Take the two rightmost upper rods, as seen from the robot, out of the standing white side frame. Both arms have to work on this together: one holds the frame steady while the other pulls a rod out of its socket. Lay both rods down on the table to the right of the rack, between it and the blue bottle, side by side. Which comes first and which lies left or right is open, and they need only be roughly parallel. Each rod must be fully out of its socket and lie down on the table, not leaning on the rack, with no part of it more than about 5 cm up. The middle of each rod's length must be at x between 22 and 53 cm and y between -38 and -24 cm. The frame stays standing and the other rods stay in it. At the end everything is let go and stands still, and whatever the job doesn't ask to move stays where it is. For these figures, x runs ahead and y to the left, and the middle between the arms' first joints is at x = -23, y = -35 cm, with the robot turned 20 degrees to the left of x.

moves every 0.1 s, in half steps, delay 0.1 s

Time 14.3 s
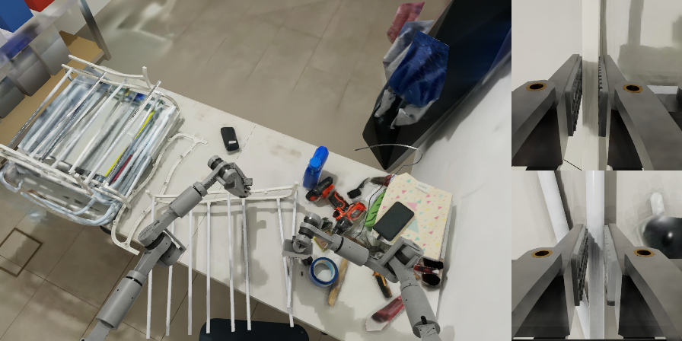C560 R544817337501599512599500489010e612748309 L501801395531594514507512401010e433733326

R504502526
R506502528
R506504530
R506504528502498500490
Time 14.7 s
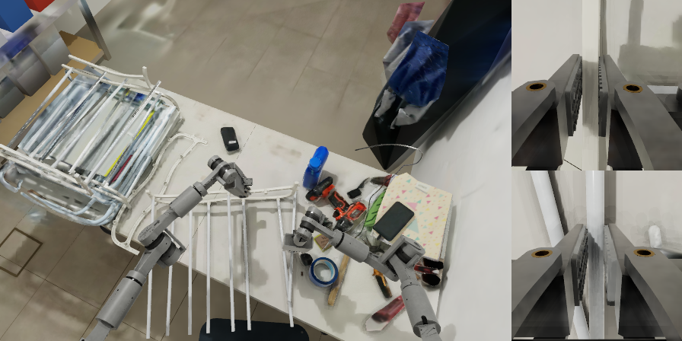C560 R545818344501599513599500490010e612746310 L501801395531594514507512401010e433733326

R506502528
R506502528
R506502530
R506504528500498500490
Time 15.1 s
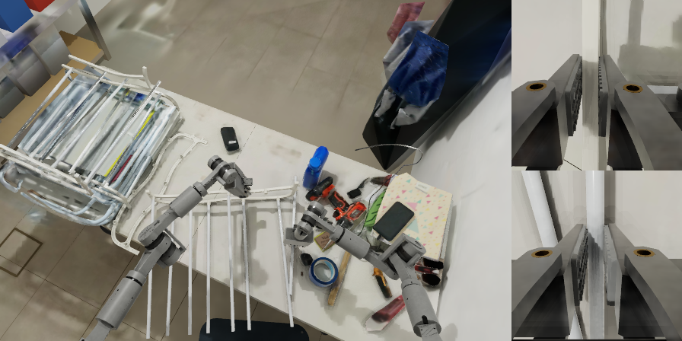C560 R546819349501599514600500491010e612745310 L501801395531594514507512401010e433733326

R506504528
R506502528502500500490
R504502528
R504504528502498500490
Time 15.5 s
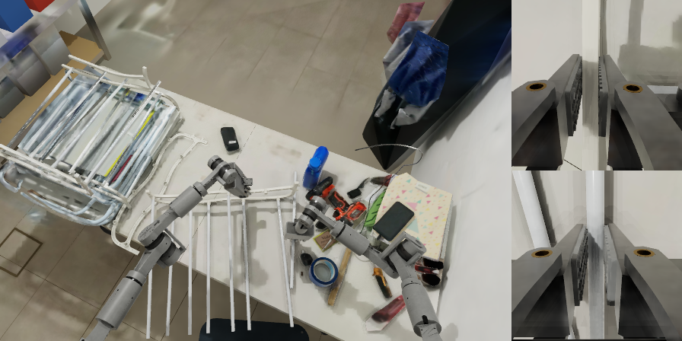C560 R547819355501599514600500491010e612744311 L501801395531594514507512401010e433733326

R504504528
R503502524
R503502522500498500490
R501502518
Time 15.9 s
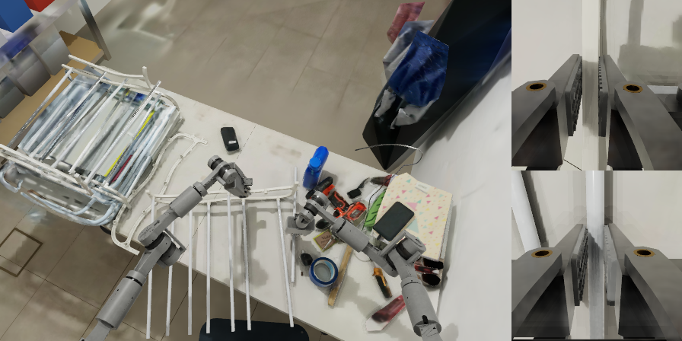C560 R548820360501599515600500493010e611743312 L501801395531594514507512401010e433733326

R503502516
R503502516
R501500516502500500490
R501500514
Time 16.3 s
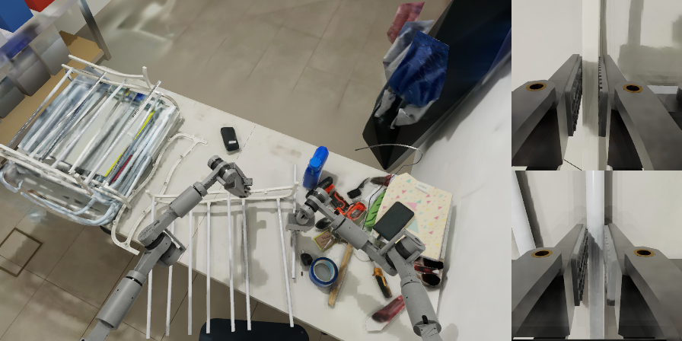C560 R548820364501599516600501493010e610742312 L501801395531594514507512401010e433733326

R503502512
R503502510500498498490
R501500510
R499500510
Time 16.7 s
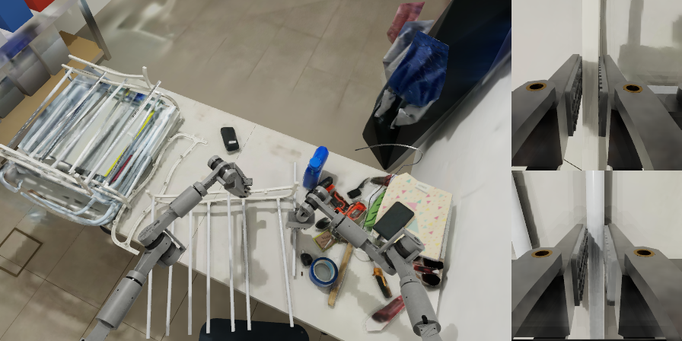C560 R549821366501599516600500494010e609741313 L501801395531594514507512401010e433733326

R500502508
R500500506
R502500506
R500500508
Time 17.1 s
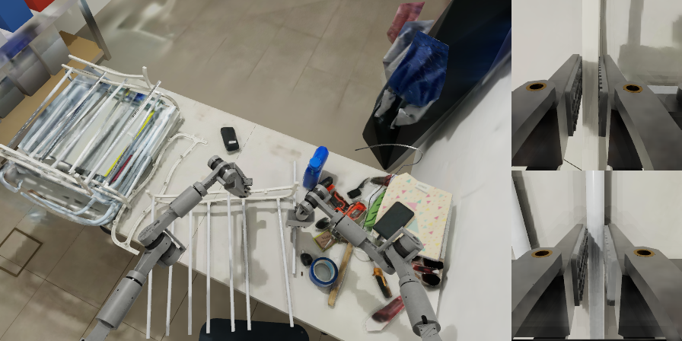C560 R549821368501599516600500494010e608740313 L501801395531594514507512401010e433733326

R500502506
R500500504502498500490
R502500504
hold
